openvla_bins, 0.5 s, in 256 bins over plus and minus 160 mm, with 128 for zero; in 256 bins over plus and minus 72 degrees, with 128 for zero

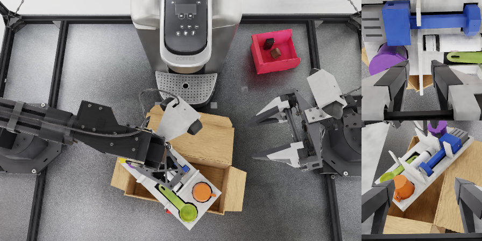R 143 37 545, -90 28 33, -8 -86 51, 61. L -59 89 629, 2 24 97, 74 65 -18, 22. Camera 815, -2 -27 -96

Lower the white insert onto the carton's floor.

128 128 128 128 128 128 221 129 133 146 128 128 128 78
